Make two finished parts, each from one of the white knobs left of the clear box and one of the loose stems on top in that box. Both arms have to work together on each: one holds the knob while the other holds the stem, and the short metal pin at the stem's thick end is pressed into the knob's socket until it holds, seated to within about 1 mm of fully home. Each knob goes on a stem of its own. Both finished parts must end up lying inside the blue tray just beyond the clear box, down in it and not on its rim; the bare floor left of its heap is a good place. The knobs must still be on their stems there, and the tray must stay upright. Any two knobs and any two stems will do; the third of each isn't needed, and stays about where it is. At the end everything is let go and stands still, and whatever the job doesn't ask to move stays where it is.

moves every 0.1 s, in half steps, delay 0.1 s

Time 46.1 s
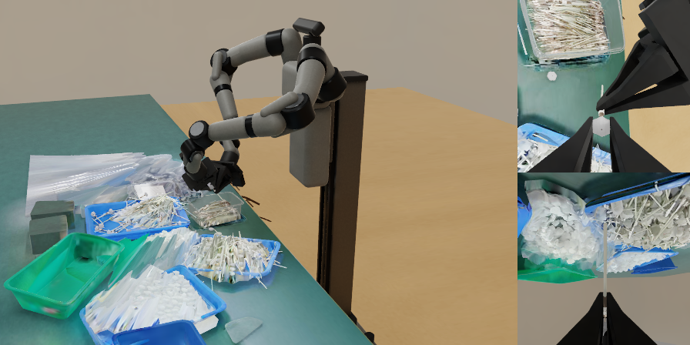C521 R464676663467565431586490450002e467587764 L463671660534573559580445523014e525596614

R494488494
R494488494
R494488494
R494490494
R496490494
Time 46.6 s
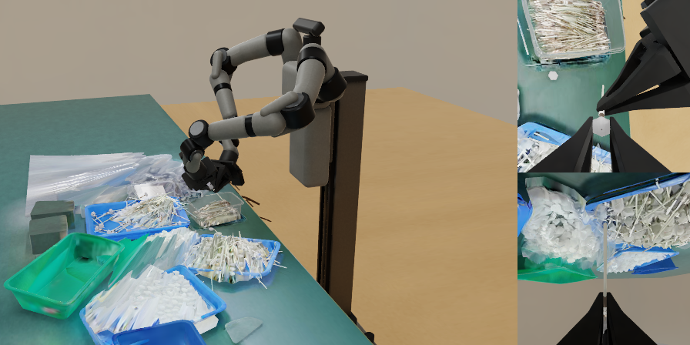C521 R464675662468566432586490449002e467587764 L462670660533573559580445523014e525596614

R496490494
R496490494
R496492494
R496496499
hold
hold
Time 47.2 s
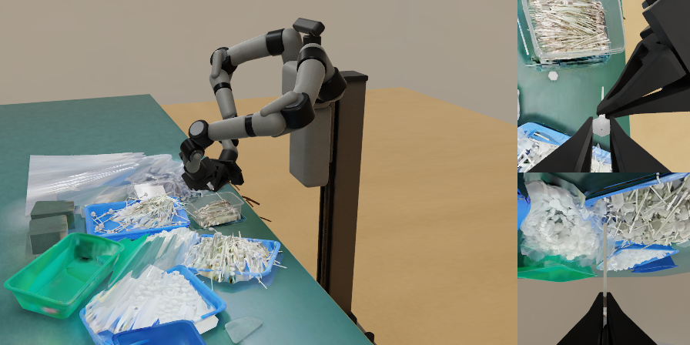C521 R464674662467565431586490450002e467586764 L462670660533573559580445523014e525596614

L501500498500500500515
L501500498500500500515
L500500500500500500513
R502504501
R502504501
R501502503
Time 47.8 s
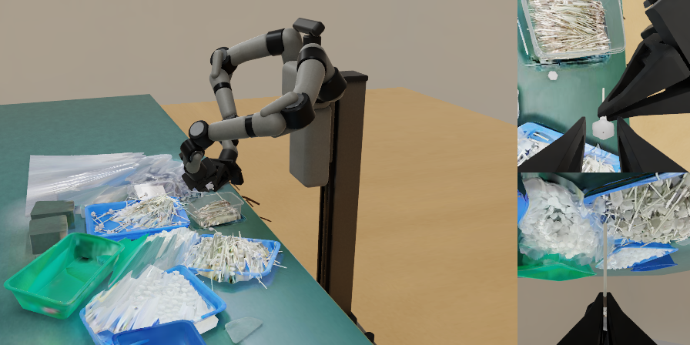C521 R464674661468565431586489450002e467586764 L462671660533573559580445523026e525596614

hold
R503506505 L497494497
R504510506 L494488492
R495512509499506496498 L498482480
R485514514497514491498 L500478468
R455516521496530482498 L511484453
R430516525494542475498 L521490444e524466491
R416512525492548472498 L519494456e518468496
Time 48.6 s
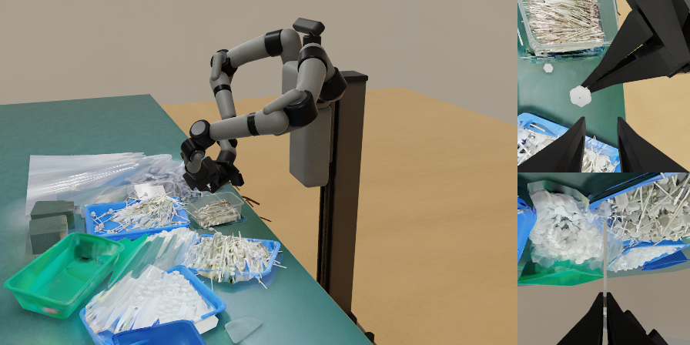C521 R459675663465566433578481440002e467589766 L465668655535572560580444521026e527594614

R420514526491550470498 L510494470
R420514526491552470498 L500494487
R417514527493550470498 L501498496
R419516528493550470498
R416516529493552470498
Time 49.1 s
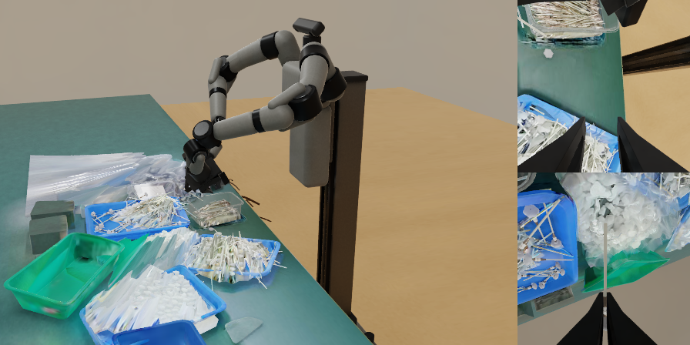C521 R438677667456570444539459418002e468595770 L466668650534573559580444522026e530590613

R421520528494552468498
R421518528494550468498 Le494484506
R424518525494550468498 Le494482506
R425518521494548468498 L493498496
R434528509492548468498 L492498504
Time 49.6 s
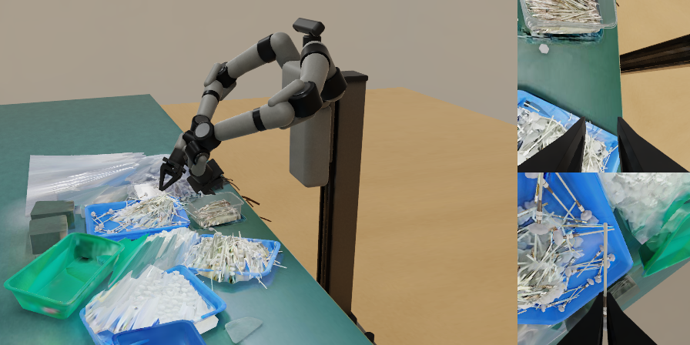C521 R416679674454579460489449414002e467602769 L468668649535572560579443523026e530588613

R437536504491548470498
R446552497492548468498
R451560490492548468498
R455564483491544470498
R462566481492538472498 Le494486506
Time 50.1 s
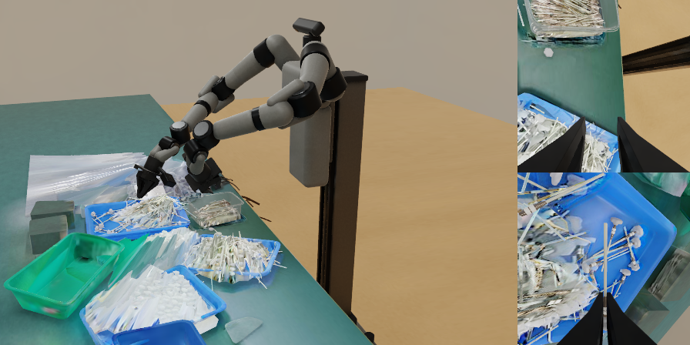C521 R398687675459587472443452434002e466612759 L466667649534573559580444523026e529588613

R479570482494524479498 Le494486506
R489572482496512486498
R499564483498502493498
R503552484
R504530487
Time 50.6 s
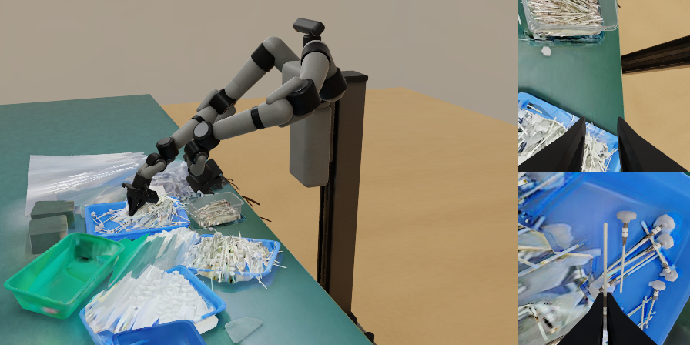C521 R391703675466591477426459447002e467620743 L467668649535573559579444523026e529587614

R506516487
R503506491499498502514
R504506495499498502514
R505506497500498500512
R503504499
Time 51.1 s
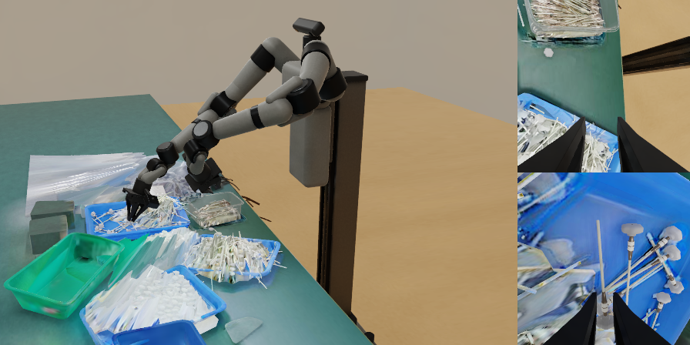C521 R391706673466591476426458447014e468622740 L466668649534573560580444523026e528586614

hold
R503502497
R504500495
R505482497
R506466500
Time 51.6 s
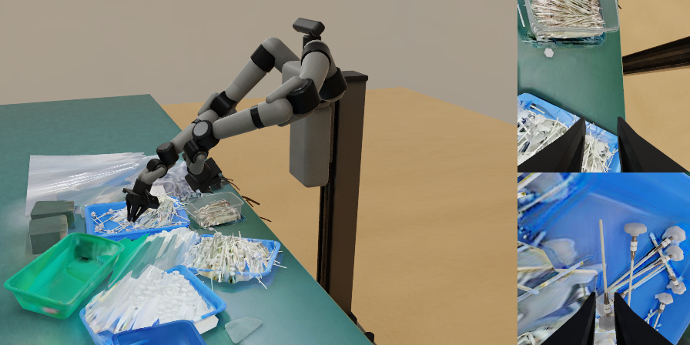C521 R392706673466591475427458446015e467621741 L466667649534573560580444523026e528586614

R509432505 Le494488506
R503408522 Le494486506
R497414520
R496438520
R499476516
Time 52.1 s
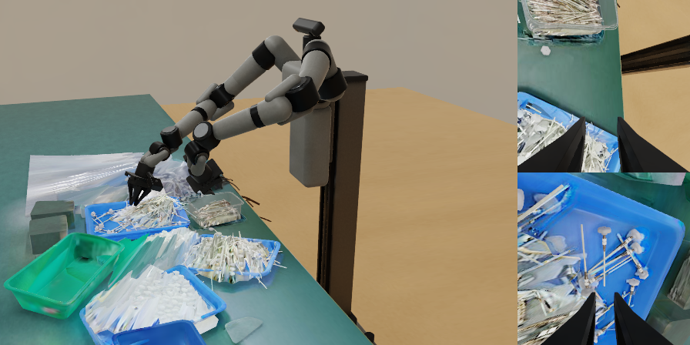C521 R395689671465590473428456446015e465616750 L467668649535572560579443523026e528585615

R501498515
R503504509
R501504509
R501504511
R501502509
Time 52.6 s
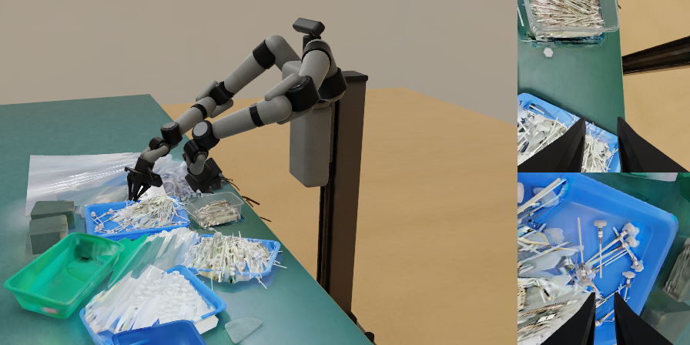C521 R395687672465590474428456445015e465614752 L467668649534573560580444523026e528585615

R499502508
R500502506
R502500501
hold
hold
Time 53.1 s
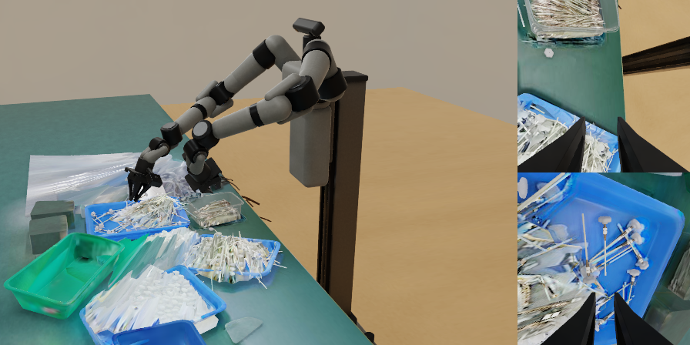C521 R395688673466591475427458446015e465614752 L466667649534573560580444523026e528585615

hold
hold
hold
hold
hold
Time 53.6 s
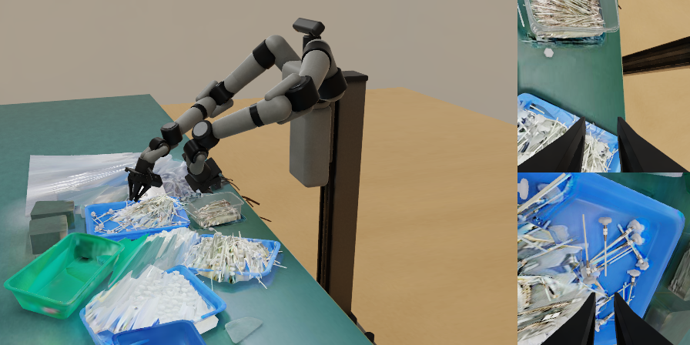C521 R395688673466591475427458446015e465614752 L466667649534573560580444523026e528585615

hold
hold
hold
hold
hold
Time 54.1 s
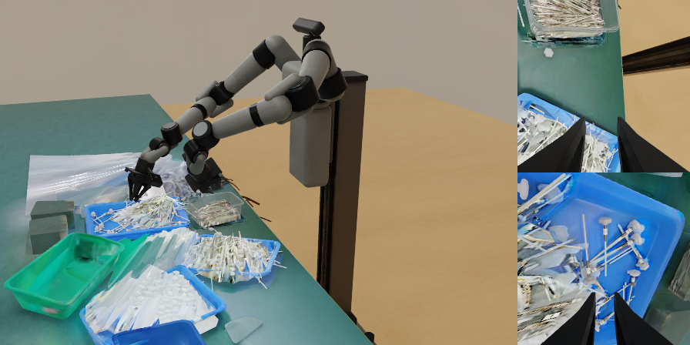C521 R395688673466591475427458446015e465614752 L466668649534573560580444523026e528585615

hold
hold
hold
hold
hold
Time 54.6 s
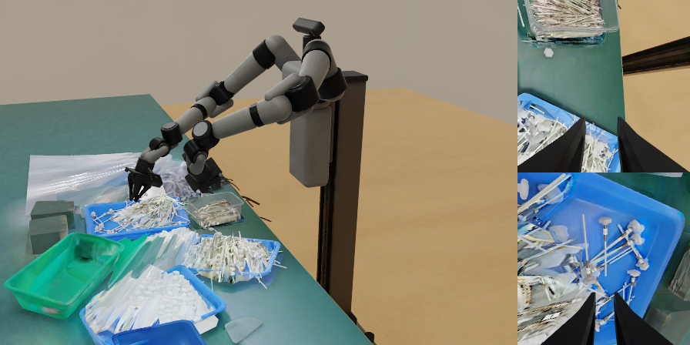C521 R395688673466591475427458446015e465614752 L466668649534573560580444523026e528585615

done
